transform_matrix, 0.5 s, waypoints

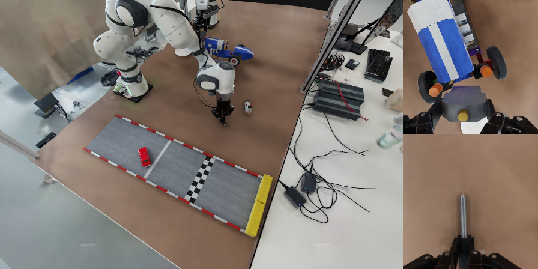R 611 -483 16, 6 -6 -100, 68 73 0, 18. L 212 -5 214, -2 0 -100, -27 -96 0, 64. Camera 846 -1128 869, -28 48 -83, 87 49 -2
right matrix: -0.731 0.679 0.064 0.611 0.677 0.734 -0.058 -0.483 -0.087 0.001 -0.996 0.016; gripper: 0.018
left matrix: 0.961 -0.275 -0.020 0.212 -0.275 -0.962 0.003 -0.005 -0.020 0.003 -1.000 0.214; gripper: 0.064

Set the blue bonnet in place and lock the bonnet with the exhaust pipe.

right matrix: -0.731 0.679 0.064 0.611 0.676 0.734 -0.059 -0.483 -0.087 0.001 -0.996 0.017; gripper: 0.000
left matrix: 0.997 0.073 -0.015 0.219 0.073 -0.997 0.002 -0.001 -0.014 -0.003 -1.000 0.219; gripper: 0.024
